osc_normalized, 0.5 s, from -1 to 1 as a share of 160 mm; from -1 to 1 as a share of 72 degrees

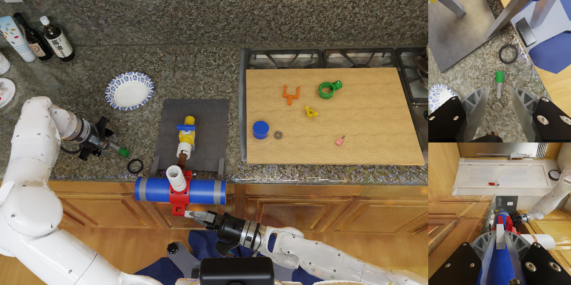R 277 126 63, 34 94 1, -1 0 100, 14. L 517 407 72, 20 -23 -95, -82 49 -29, 39. Camera -12 0 1031, 49 6 -87, 0 -100 -7

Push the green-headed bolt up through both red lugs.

[0.000, 0.000, 0.000, 0.000, 0.000, 0.000, 1.00, 0.022, -0.024, -0.112, 0.006, -0.007, 0.001, 0.08]
